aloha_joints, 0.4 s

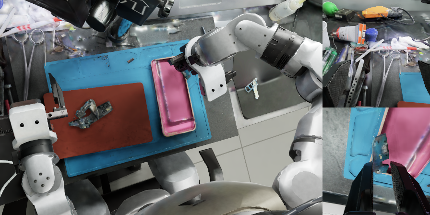R joints -69 -60 77 9 -42 -55 48, 241 -174 32, -1 -1 -100, -14 99 -1, 18. L joints 8 7 1 -36 -4 37 -9, 294 139 92, 93 -15 -33, -15 -99 2, 82. Camera 210 140 702, -6 -33 -94, -34 -88 33
[0.139, 0.114, 0.014, -0.624, -0.071, 0.640, -0.154, 1.00, -1.209, -1.050, 1.348, 0.161, -0.739, -0.955, 0.836, 0.22]

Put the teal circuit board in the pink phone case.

[0.139, 0.114, 0.014, -0.624, -0.071, 0.640, -0.154, 1.00, -1.228, -1.012, 1.347, 0.180, -0.803, -1.003, 0.795, 0.00]
